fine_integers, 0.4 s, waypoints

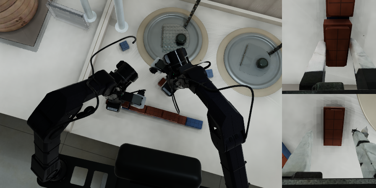R 389 -24 50, 14 24 -96, 87 -49 0, 51. L 284 139 49, 0 -14 -99, -100 7 -1, 31. Camera 121 28 967, 22 4 -97, 20 -98 0
38928,-2438,5023,-25689,-15067,-3640,5139,28370,13887,4936,20754,-22216,1534,3133

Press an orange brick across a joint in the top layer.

38957,-2236,1824,-25727,-15058,-3540,4800,28124,13548,4281,20745,-22213,1489,1892
